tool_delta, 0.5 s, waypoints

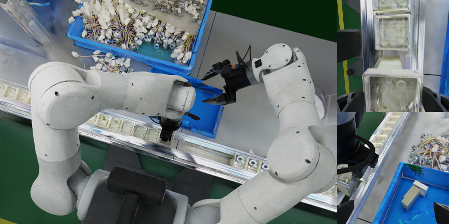R 135 802 284, -77 63 -11, -5 10 99, 79. L 8 906 156, -7 97 -23, 29 24 93, 51. Camera 1114, 1 97 25, 100 -1 0

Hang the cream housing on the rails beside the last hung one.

R500500500500500500501 L501492509486500500487
